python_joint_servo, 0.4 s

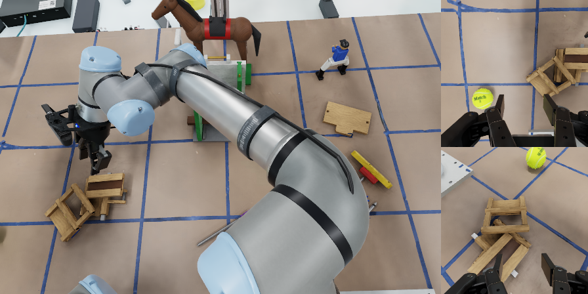R joints 130 -37 52 -103 -56 -91, 445 359 105, -40 41 -82, 75 65 -4, 55. L joints -46 -76 -119 -75 89 43, 363 536 227, 0 -1 -100, 1 -100 1, 56. Camera 175 -20 791, 40 4 -91, -2 -100 -5
right.servo_j([2.263, -0.647, 0.915, -1.792, -0.975, -1.592])
right.gripper.move(0.055)
left.servo_j([-0.805, -1.324, -2.073, -1.310, 1.559, 0.755])
left.gripper.move(0.056)

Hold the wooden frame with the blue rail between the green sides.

right.servo_j([2.367, -0.572, 0.833, -1.882, -1.031, -1.486])
right.gripper.move(0.056)
